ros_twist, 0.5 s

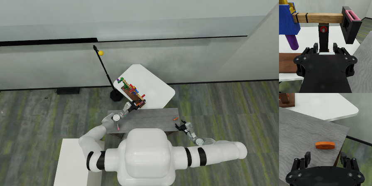R 255 -338 65, 76 37 -53, 44 -90 0, 61. L 452 37 114, 63 -73 -27, -75 -66 1, 37. Camera 37 14 1368, 38 0 -93, -4 -100 -2

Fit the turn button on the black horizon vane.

right_twist: {linear: {x: 0.021, y: 0.009, z: -0.013}, angular: {x: 0.02, y: -0.02, z: 0.00}}
right_gripper: {position: 0.062}
left_twist: {linear: {x: 0.021, y: -0.016, z: -0.008}, angular: {x: 0.00, y: -0.02, z: 0.00}}
left_gripper: {position: 0.038}
